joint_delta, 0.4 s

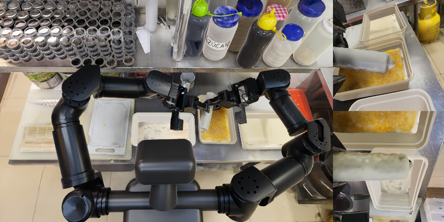R joints -66 -63 67 -80 21 -76 35, 415 -219 172, 0 70 -71, 0 71 70, 41. L joints 72 164 65 -99 -5 -17 -20, 378 -178 209, 0 -71 -71, 25 68 -69, 66. Camera -16 3 1067, 41 -2 -91, -1 -100 2

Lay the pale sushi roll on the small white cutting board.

R500500500500500500500498 L557558506572410483519493
